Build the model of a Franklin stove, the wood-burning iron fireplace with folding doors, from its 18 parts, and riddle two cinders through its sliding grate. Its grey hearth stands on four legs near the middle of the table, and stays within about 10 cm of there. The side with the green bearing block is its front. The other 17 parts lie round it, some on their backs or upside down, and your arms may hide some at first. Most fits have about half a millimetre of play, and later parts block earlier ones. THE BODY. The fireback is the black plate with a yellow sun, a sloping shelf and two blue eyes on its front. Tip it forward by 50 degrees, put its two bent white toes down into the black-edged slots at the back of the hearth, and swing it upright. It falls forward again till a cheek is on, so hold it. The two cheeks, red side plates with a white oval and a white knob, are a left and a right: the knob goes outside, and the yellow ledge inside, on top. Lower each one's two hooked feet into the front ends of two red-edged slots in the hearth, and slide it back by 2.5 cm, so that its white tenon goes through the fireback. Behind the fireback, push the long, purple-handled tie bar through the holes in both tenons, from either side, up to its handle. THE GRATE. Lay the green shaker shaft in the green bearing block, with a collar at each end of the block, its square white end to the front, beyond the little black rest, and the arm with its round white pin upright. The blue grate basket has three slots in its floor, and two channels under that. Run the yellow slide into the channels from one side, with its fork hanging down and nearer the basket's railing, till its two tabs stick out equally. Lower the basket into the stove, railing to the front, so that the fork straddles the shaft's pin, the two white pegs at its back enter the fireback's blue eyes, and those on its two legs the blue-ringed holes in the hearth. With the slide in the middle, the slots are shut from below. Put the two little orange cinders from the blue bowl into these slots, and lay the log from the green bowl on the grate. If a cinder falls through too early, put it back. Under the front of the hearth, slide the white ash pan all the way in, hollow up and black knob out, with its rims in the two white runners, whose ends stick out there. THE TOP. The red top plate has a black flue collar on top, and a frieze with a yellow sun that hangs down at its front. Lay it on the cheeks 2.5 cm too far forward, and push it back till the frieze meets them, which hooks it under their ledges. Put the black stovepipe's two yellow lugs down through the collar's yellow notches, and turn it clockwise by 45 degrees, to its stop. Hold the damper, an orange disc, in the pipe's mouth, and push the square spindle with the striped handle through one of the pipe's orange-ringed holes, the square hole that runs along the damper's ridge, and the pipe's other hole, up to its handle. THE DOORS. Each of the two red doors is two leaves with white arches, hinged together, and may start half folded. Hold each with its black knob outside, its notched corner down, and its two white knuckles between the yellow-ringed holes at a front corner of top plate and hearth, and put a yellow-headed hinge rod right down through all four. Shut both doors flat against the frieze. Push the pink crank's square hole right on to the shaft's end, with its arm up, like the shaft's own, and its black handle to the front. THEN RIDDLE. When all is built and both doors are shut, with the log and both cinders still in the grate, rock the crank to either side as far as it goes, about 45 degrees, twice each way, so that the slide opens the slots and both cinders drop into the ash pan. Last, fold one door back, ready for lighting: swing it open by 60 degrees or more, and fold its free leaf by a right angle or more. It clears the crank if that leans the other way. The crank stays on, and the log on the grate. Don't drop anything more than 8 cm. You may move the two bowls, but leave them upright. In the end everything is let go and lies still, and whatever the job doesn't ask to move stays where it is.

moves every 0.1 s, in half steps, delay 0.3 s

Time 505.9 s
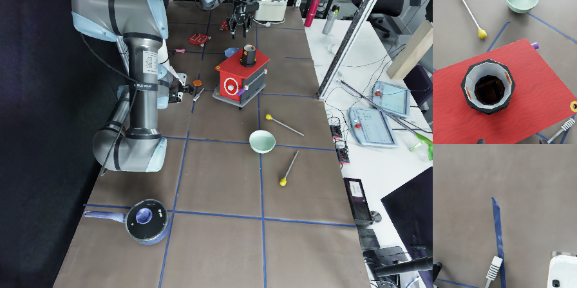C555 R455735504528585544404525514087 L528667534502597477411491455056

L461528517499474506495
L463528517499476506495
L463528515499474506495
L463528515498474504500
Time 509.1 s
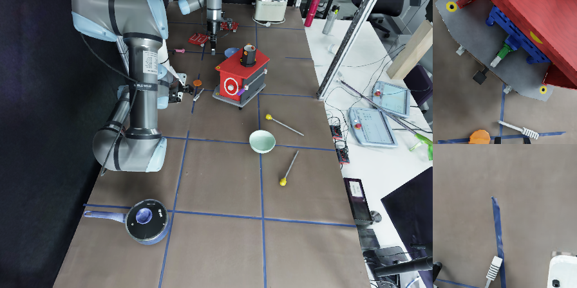C555 R455735504528585544404525514087 L494698547498596473501473404025

L464536505503456518500
L464536505503456518500
L464536505505456518500
L464536505505456518500
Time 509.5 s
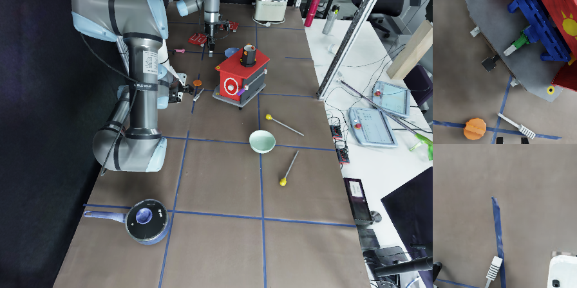C555 R455735504528585544404525514087 L490702547495596472521474406021

L464536505507456517500
L464536505509456517500
L464536503511458515500
L464536503511458513500
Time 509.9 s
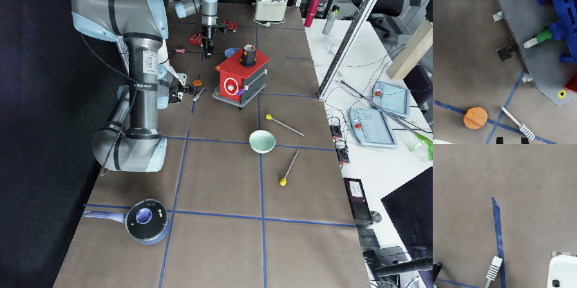C555 R455735504528585544404525514087 L486706548494596473537477410021

L464536505513460513500
L466536505515460511500
L466538505517462509500
L466538503519464506500
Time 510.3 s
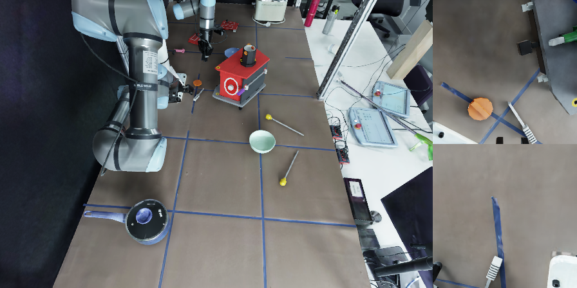C555 R455735504528585544404525514087 L482710548492596475554483418021

L468536501518464504500
L468538501520466502500
L470538500520466500500
L470540500520466498500
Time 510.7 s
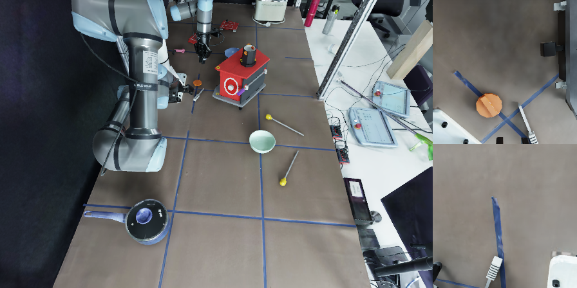C555 R455735504528585544404525514087 L477715549491598481569492428021

L472540500520466496500
L474538500518468495500
L480532500514474495500
L484530499512476495500
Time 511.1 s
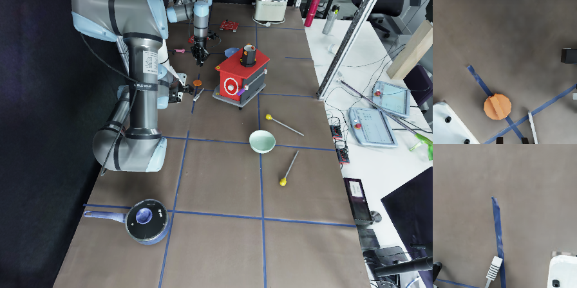C555 R455735504528585544404525514087 L474719549493599488579498438021

L486528501510478495500
L488526501510478497500
L490520499508482497500
L492520499506482498500
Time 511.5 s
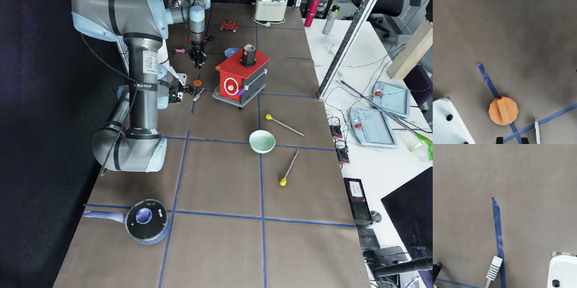C555 R455735504528585544404525514087 L471724550496600493586500448021

L492520499504484498500
L494520499504484498500
L494518499504484498500
L494516499504486498500
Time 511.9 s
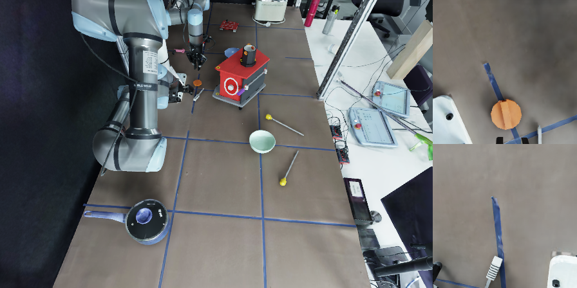C555 R455735504528585544404525514087 L470726550498600496590500455021

L496516496502488498500
L496514498502488500500
L498514498502490500500
L498512498502490500500
